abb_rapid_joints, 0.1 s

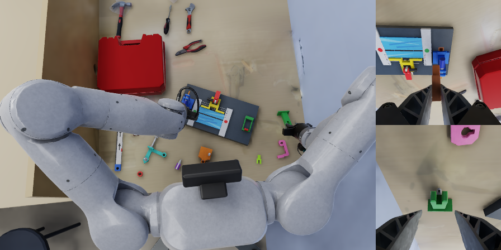R joints 32 -52 -124 -119 -41 46 -7, 286 -426 73, 58 -3 -81, 5 100 0, 40. L joints -44 -66 50 -133 24 2 -37, 356 34 219, 45 -20 -87, 41 91 0, 10. Camera 22 50 1057, 30 -3 -95, -10 -99 0
T_ROB_R: MoveAbsJ [32.5,-51.7,-123.6,-119.4,-40.7,45.6,-7.4], vmax, fine, tool0;
T_ROB_R: g_MoveTo 40.3;
T_ROB_L: MoveAbsJ [-43.7,-66.2,50.4,-133.0,24.0,2.0,-37.3], vmax, fine, tool0;
T_ROB_L: g_MoveTo 9.5;

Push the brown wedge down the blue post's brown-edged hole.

T_ROB_R: g_MoveTo 40.1;
T_ROB_L: MoveAbsJ [-39.9,-68.4,55.9,-136.3,34.5,17.0,-37.7], vmax, fine, tool0;
T_ROB_L: g_MoveTo 0.0;
